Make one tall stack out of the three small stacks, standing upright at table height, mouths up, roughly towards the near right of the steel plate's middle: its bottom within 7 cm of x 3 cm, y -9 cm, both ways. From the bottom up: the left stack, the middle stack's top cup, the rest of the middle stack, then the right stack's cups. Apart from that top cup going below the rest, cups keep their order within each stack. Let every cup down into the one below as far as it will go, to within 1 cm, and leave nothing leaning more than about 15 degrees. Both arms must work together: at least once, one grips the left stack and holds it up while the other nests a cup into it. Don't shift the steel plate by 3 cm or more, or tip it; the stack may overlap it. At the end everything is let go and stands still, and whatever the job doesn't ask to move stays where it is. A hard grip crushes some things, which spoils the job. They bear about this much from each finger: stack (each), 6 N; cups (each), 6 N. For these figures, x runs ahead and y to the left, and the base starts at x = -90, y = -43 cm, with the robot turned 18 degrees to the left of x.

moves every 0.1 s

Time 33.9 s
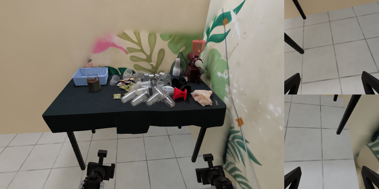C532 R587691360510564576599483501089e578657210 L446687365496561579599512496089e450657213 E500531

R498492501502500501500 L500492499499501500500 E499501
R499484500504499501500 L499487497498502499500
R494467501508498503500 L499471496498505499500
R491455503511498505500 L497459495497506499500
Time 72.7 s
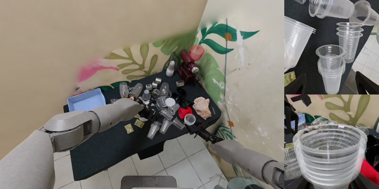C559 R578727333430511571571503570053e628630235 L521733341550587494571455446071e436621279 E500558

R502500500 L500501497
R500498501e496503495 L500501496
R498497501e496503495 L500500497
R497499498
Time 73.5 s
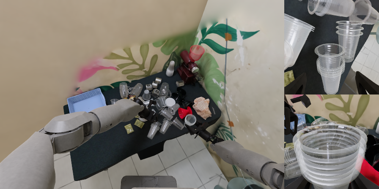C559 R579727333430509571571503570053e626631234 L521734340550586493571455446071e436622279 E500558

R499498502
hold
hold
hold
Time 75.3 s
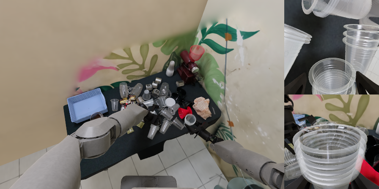C559 R578727333430509571571503570053e626632234 L528749339550586492572453449071e459629275 E500558

L507504500
L506505500
L506504499
L506503499
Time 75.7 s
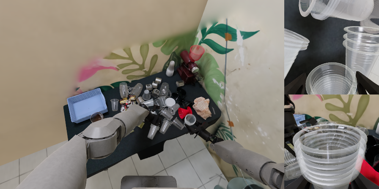C559 R578727333430509571571503570053e626632234 L530751339550586492572453449071e465629275 E500558

L505503499
L503502500
L502500499
L502499499
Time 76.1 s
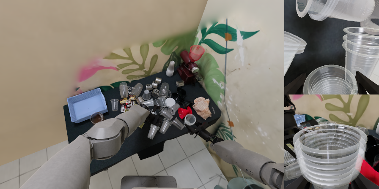C559 R578727333430509571571503570053e626632234 L531752339550586492572453449071e468629275 E500558

hold
hold
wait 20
L500498500500500500492
L500498500500500500492
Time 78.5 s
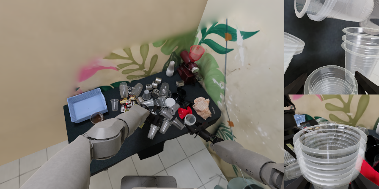C559 R578727333430509571571503570053e626632234 L532752339551586492572453448067e468629275 E500558

L501499500500500500495
hold
hold
hold
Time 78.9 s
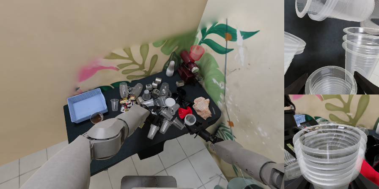C559 R578727333430509571571503570053e626632234 L531753339550586493572454449065e467629274 E500558

L501497501502500499500
L502496503504500498500
L505492505508500495500
L501490509511499494500
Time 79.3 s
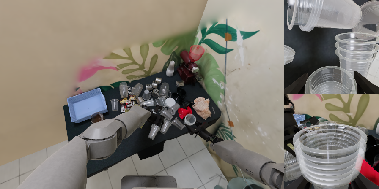C559 R578727333430509571571503570053e626632234 L535750340554584499569455444065e463630274 E500558

L497488510513499493500
L498487510514500493500
L500487508514500493500
L501487507514500493500e479505488
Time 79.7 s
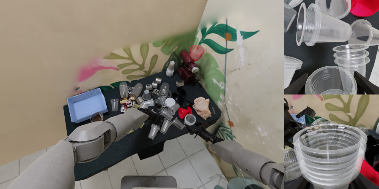C559 R578727333430509571571503570053e626632234 L536745345563576516565460436065e452631272 E500558

L501487504515500492500e481505486
L500490501515500492500
L497492497514500493500
L497491499514500493500
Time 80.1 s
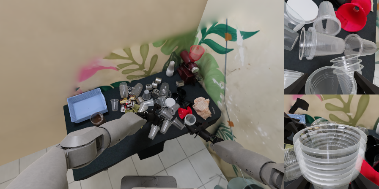C559 R578727333430509571571503570053e626632234 L537740346571563531561467428065e446633267 E500558

L498489500514500492500
L498490500514500493500
L498487498515499493500
L498484498515498493500
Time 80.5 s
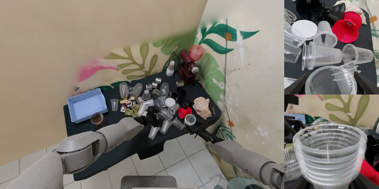C559 R578727333430509571571503570053e626632234 L537735347577546544558477422065e442634264 E500558

L497479498514497493500
L497474499513495494500
L498476500510496496500
L498480500507497498500
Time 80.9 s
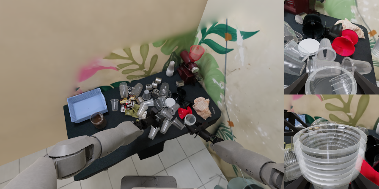C559 R578727333430509571571503570053e626632234 L537726346577533554561485422065e437635260 E500558

L498489501504498499500
L498495501
hold
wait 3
L504493499501500500500
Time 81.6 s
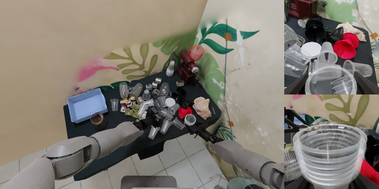C559 R578727333430509571571503570053e626632234 L536724346577531556562486423065e435635260 E500558

L510487497502499499500
L520474495505497497500
L527464492506497497500
L534457488507497496500
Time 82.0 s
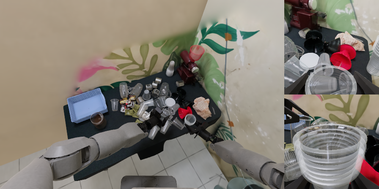C559 R578727333430509571571503570053e626632234 L544714345575524562565490425065e434635259 E500558

L535454489508496495500
L535455489508496496500
L536455487508496496500
L537458487507497496500
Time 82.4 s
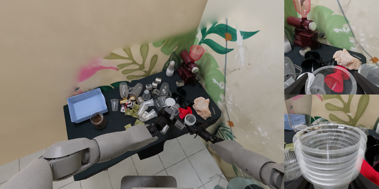C559 R578727333430509571571503570053e626632234 L555697342571513569570496429065e435635259 E500558

L540462487507497495500
L542473486505498496500
L539485486503499497500e526503504
L530492489502499499500e521502504
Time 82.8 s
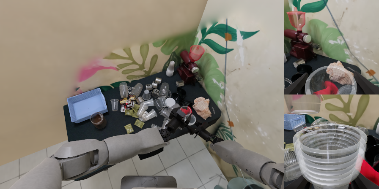C559 R578727333430509571571503570053e626632234 L570689336569505572572497431065e442637259 E500558

L524495493
L519495499502499499500
L516498499
L513500497
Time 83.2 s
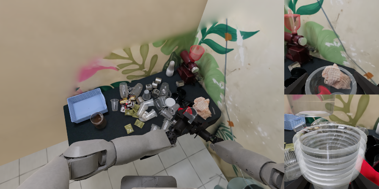C559 R578727333430509571571503570053e626632234 L576688335569504573573498431065e448638260 E500558

L511498497
L509498496501500499500
L509498497
L508500497
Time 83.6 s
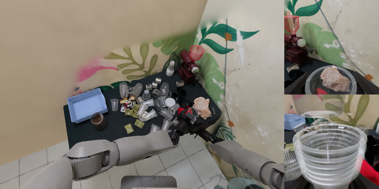C559 R578727333430509571571503570053e626632234 L579687335568502573573498432065e451638259 E500558

L509500497
L509499497
L506499498
L503499498
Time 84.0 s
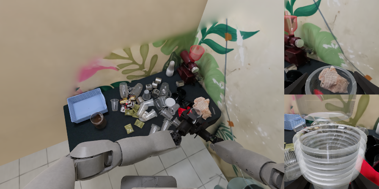C559 R578727333430509571571503570053e626632234 L582687334569502573573498432065e453639259 E500558

hold
hold
hold
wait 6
L500500501501499500500
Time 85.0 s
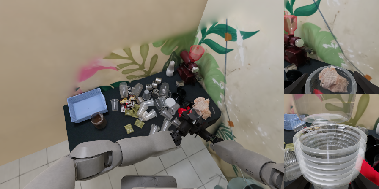C559 R578727333430509571571503570053e626632234 L582688334568502573573498432065e453639259 E500558

L500501501
L500506501501499499500
L499510502502499499500
L499517502
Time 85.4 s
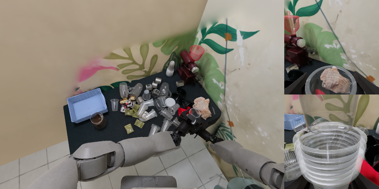C559 R578727333430509571571503570053e626632234 L581691335567500574574499433065e456639258 E500558

L500520501
L501522500
L501520499
L502514499
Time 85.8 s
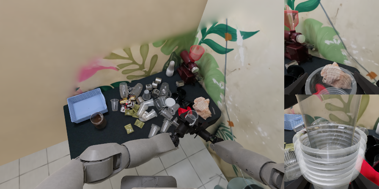C559 R578727333430509571571503570053e626632234 L581699335567500574574500433065e461640256 E500558

L501511499
L501510500
L500510500
L500508500
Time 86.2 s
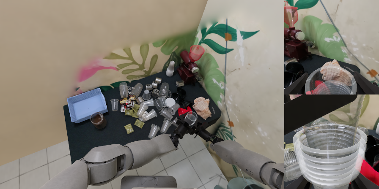C559 R578727333430509571571503570053e626632234 L581704335567500574574500433065e465641255 E500558

L501505500e507502492
L501505500e507502492
L500507499
L500507499
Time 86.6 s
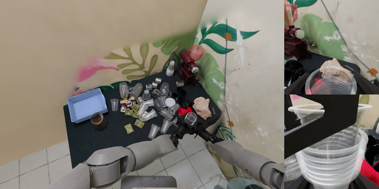C559 R578727333430509571571503570053e626632234 L581706335567500574574499433065e467642253 E500558

L500503500500500500514
L500500500501500500514
L500499500501500500509
hold
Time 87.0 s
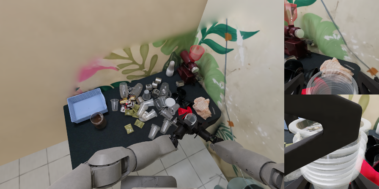C559 R578727333430509571571503570053e626632234 L581707335567500574574500433078e468642253 E500558

hold
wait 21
L496499495
L492499491
L484500480
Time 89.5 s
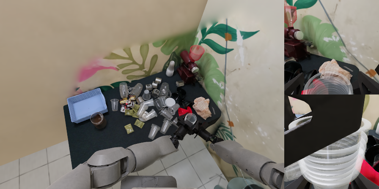C559 R578727333430509571571503570053e626632234 L582705333567498574574499433078e466642252 E500558

L473504474498500501500
L476507482
L474509486495499504495
L472509487493499506495
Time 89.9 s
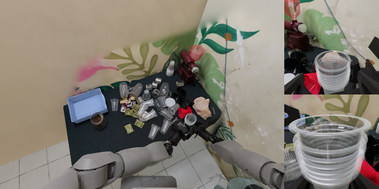C559 R578727333430509571571503570053e626632234 L572708325567504574574499433075e454643249 E500558

L474506489489500506500
L468513496485499509500
L465517500483498511500
L465514502484498511500
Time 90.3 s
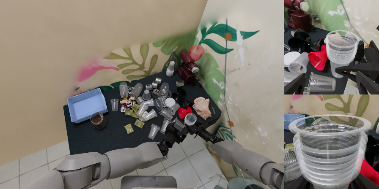C559 R578727333430509571571503570053e626632234 L562714322564528572576495435073e442641249 E500558

L469511502484498510500
L470510502484499510500
L470510503484499510500
L470510502484499510500
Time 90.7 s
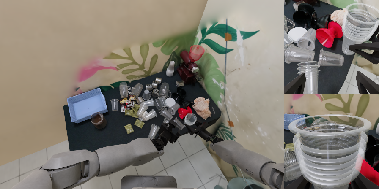C559 R578727333430509571571503570053e626632234 L551720322557553563578491438073e433638250 E500558

L469511503484498511500
L470511503484498510500
L471511502484498510500
L470511502484499510500
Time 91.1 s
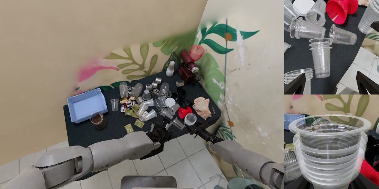C559 R578727333430509571571503570053e626632234 L540726321546574549581489442073e428636253 E500558

L470511502484499511500
L470510503484498510500
L472509503485498510500
L474509503487499509500
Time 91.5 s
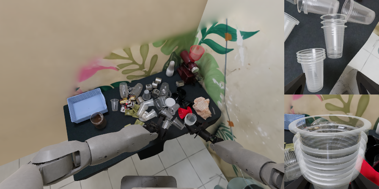C559 R578727333430509571571503570053e626632234 L530731321533589531583488446073e427634256 E500558

L479507503491499507500
L484505503492499505500
L488504501493499504500
L488503502494499504500
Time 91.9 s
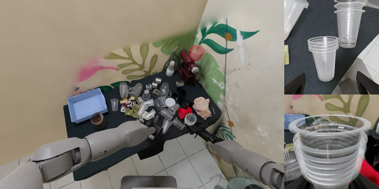C559 R578727333430509571571503570053e626632234 L523734321526594522585489448073e427633258 E500558

L491501502495499503500
L493501501495499503500e500493511
L496500501497500502500e500492512
L496498504498500502500
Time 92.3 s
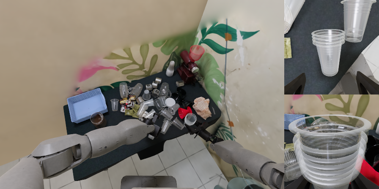C559 R578727333430509571571503570053e626632234 L520735321522596516586489449073e427631261 E500558

L494499505497500502500
L493501501496500502500
L496500501
L500498501e499495506
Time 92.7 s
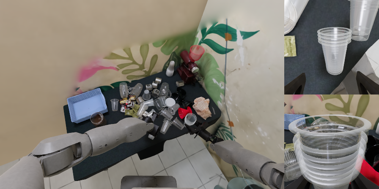C559 R578727333430509571571503570053e626632234 L518736321519597513586490450073e428631262 E500558

L501498500e499495506
L500496503
L501497502
L500498501
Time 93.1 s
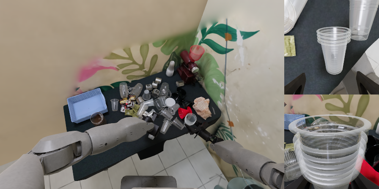C559 R578727333430509571571503570053e626632234 L518736321519597513586490449073e428630264 E500558

hold
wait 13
L502503500
L504507501500499500500
L507515502500498500500
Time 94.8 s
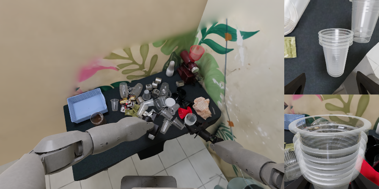C559 R578727333430509571571503570053e626632234 L518738323519597513587490451073e429630264 E500558

L511521500500498500500
L511524499e523503506
L510524496e522502506
L506515500499500500500
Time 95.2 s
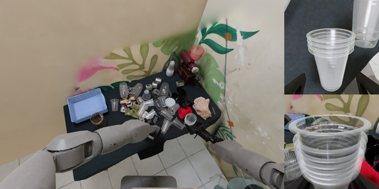C559 R578727333430509571571503570053e626632234 L521748321519597512587489452073e437632265 E500558

L505509507
L504509505
L503511503
L504507500
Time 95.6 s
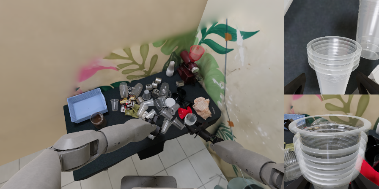C559 R578727333430509571571503570053e626632234 L522751324519597513588489453073e441633266 E500558

L503506499
L503506499
L502507500
L502506499
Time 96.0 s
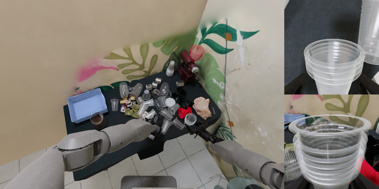C559 R578727333430509571571503570053e626632234 L523754324519597513588489453073e444633266 E500558

L502505499
L502504499
L502502499
L502501499
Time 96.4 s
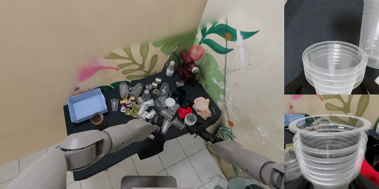C559 R578727333430509571571503570053e626632234 L523755325519597513588489453073e446634266 E500558

hold
hold
hold
hold
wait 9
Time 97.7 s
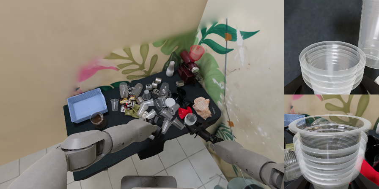C559 R578727333430509571571503570053e626632234 L523755325519597513587489453073e446634266 E500558

L501499499500500500479
L502499499500500500479
L502499499500500500490
L502499499
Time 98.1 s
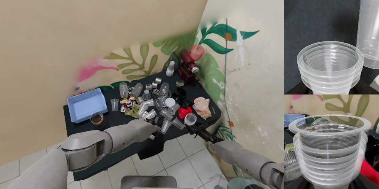C559 R578727333430509571571503570053e626632234 L524755324519597513587489453053e446634266 E500558

hold
hold
L499496500
L499493499
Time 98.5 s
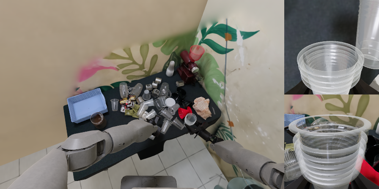C559 R578727333430509571571503570053e626632234 L525755324519597513587489452053e445634266 E500558

L497482497
L496473495
L489462495
L486456495
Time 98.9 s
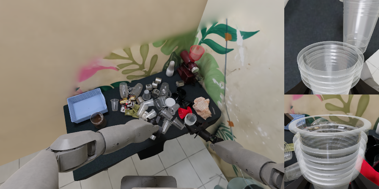C559 R578727333430509571571503570053e626632234 L525744321519597513587489452053e437632265 E500558

L488463496
L491473498
L493486500
L497493500
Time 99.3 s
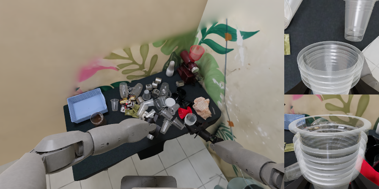C559 R578727333430509571571503570053e626632234 L520736320519597513587490453053e429630264 E500558

L499496502
L500497502
L500497502
L499497502
L499497502
L500497502
L501498500
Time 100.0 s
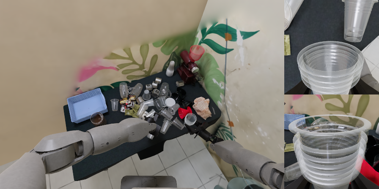C559 R578727333430509571571503570053e626632234 L521735320519597513587489453053e429630264 E500558

hold
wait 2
L504496500503500499500
L507492502505500497500
L515485503509501494500
